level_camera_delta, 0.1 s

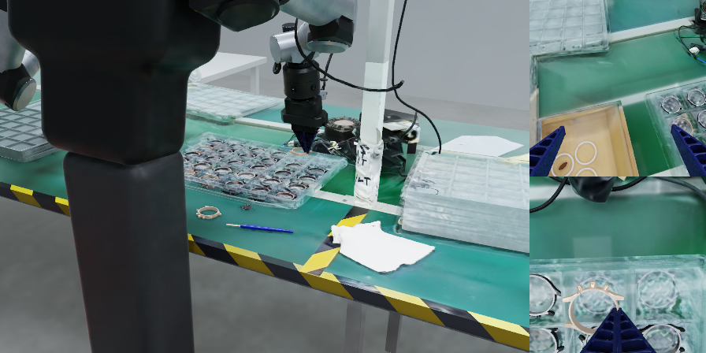R 112 473 1306, 13 97 22, 87 -1 -49, 3. L -311 298 1461, 54 60 59, 74 0 -67, 103. Camera 524, 0 39 92, 100 0 0

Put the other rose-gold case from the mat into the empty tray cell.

R501502501500500500497
